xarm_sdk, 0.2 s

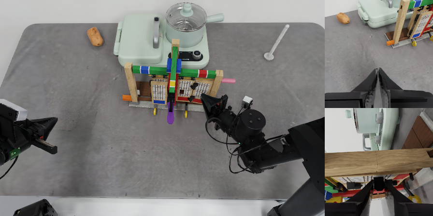R 374 -129 97, 82 55 -15, -13 -6 -99, 17. L 236 285 202, 75 -34 -57, -41 -91 0, 0. Camera -2 -1 702, 49 1 -87, 1 -100 0
right.set_servo_cartesian([374.3, -128.9, 97.1, -98.4, 1.4, -56.4])
right.set_gripper_position(157)
left.set_servo_cartesian([235.7, 284.9, 202.0, 179.7, -55.5, -23.9])
left.set_gripper_position(0)

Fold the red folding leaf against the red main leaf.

right.set_servo_cartesian([371.6, -128.6, 97.1, -98.4, 1.4, -64.0])
right.set_gripper_position(21)
left.set_servo_cartesian([235.7, 284.9, 201.9, 179.7, -55.4, -24.0])
